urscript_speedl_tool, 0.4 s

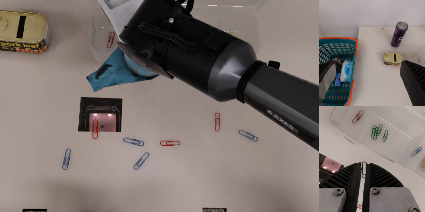R 17 609 287, -4 95 31, 86 -13 49, 6. L -303 360 203, -1 60 80, 100 -2 3, 94. Camera 699, 7 94 34, 100 -7 0

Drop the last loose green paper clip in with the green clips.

speedl(in_tool([0.051, 0.026, 0.036, -0.12, 0.11, 0.24]), a=5) # right
rq_move(249) # right
speedl(in_tool([0.000, 0.000, 0.000, 0.00, 0.00, 0.00]), a=5) # left
rq_move(0) # left
